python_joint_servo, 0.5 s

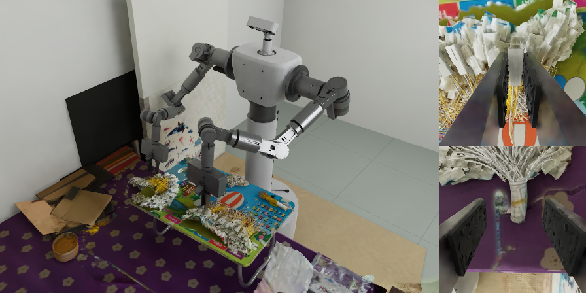R joints 117 -61 -106 -91 33 97 10, 434 -416 88, 23 2 -97, 9 -100 0, 45. L joints -154 -100 128 -56 -29 108 -39, 667 223 387, 8 0 -100, 0 -100 0, 10. Camera 1498 1049 1466, -61 -55 -56, -67 74 0
right.servo_j([2.047, -1.067, -1.858, -1.587, 0.571, 1.684, 0.183])
right.gripper.move(0.045)
left.servo_j([-2.682, -1.738, 2.229, -0.974, -0.501, 1.892, -0.679])
left.gripper.move(0.010)

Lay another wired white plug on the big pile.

right.servo_j([2.062, -1.070, -1.860, -1.574, 0.570, 1.697, 0.180])
right.gripper.move(0.044)
left.servo_j([-2.641, -1.697, 2.193, -1.014, -0.456, 1.889, -0.713])
left.gripper.move(0.030)
